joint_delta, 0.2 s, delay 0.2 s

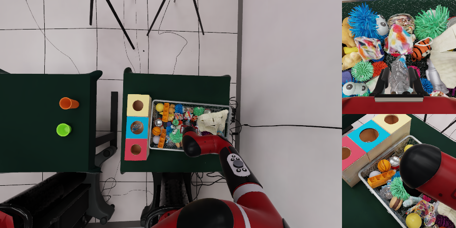R joints -32 -35 9 105 -35 3 117, 589 -99 98, 34 -6 -94, -17 -98 0, 28. Camera 656 29 1036, 0 -2 -100, -2 -100 2

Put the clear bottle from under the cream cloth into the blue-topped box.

R492458515528519535501493
